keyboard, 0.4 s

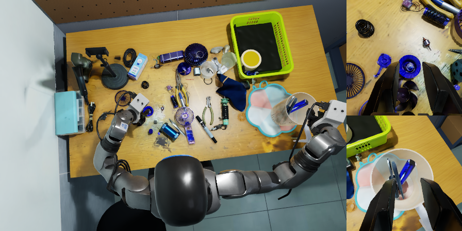R 490 703 128, 27 70 67, 95 -5 -32, 29. L -116 846 170, 40 81 43, 75 -2 -66, 28. Camera 941, 0 99 16, 100 0 0

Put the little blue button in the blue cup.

L> d2 f2 s1 x1
